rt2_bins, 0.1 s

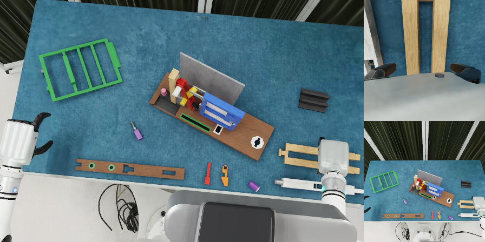R 359 -408 47, -1 -1 -100, 100 -5 -1, 78, tips -8 55 134, -8 149 141, -15 90 84, -33 89 79, -52 94 76. L 338 399 201, 52 -32 -79, 83 1 55, 73, tips -7 48 137, -7 138 145, 6 84 87, 23 85 82, 42 91 79. Camera 202 15 1118, 21 2 -98, 10 -99 0

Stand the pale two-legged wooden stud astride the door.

0 128 128 124 128 128 128 45 128 128 128 128 128 128 128 128 128 128 128 128 128 128 128 128 128 128 128 128 128 63 128 128 128 128 128 128 128 128 128 128 128 128 128 128 128
